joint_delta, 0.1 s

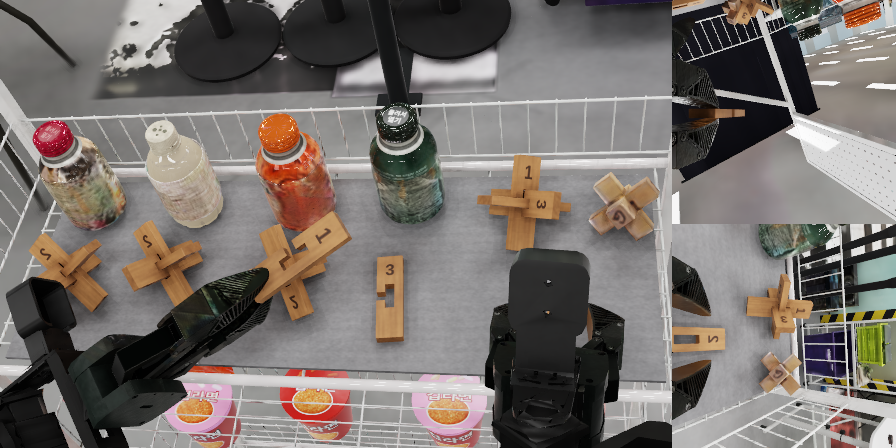R joints -14 -40 45 -101 -64 18 -48, 548 -206 45, 82 -6 -57, -7 -100 -1, 41. L joints -33 33 -73 -64 118 6 -61, 500 24 159, 45 -82 36, -42 16 89, 8. Camera 151 -202 733, 56 24 -79, 14 -97 -19

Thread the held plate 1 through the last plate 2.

R504516510537522477522501 L500500500501500501500492
